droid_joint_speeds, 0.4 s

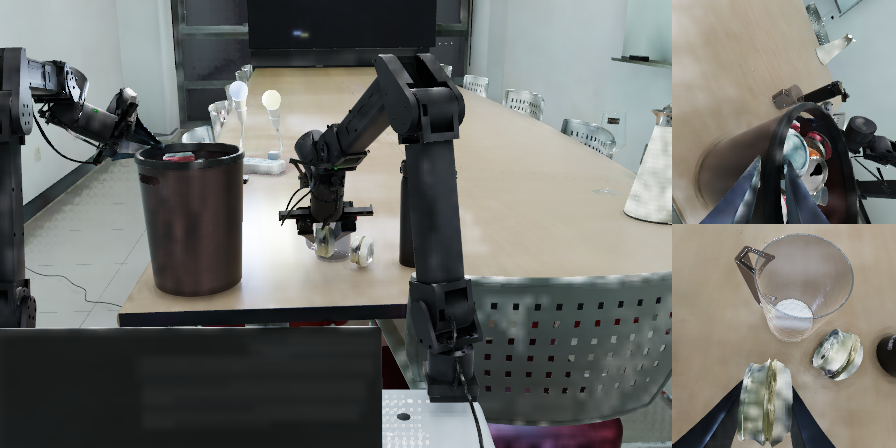R joints 28 102 68 -19 15 17, 417 -126 75, 61 6 -79, 10 -100 0, 34. L joints 3 105 97 -48 56 0, 438 190 244, 37 -80 -46, -41 -59 70, 19. Camera -854 -151 488, 96 0 -29, 0 -100 -1

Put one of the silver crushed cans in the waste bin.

[0.00, 0.00, 0.01, -0.01, 0.00, 0.00, 0.69, 0.00, 0.00, 0.00, 0.00, 0.00, 0.00, 0.84]
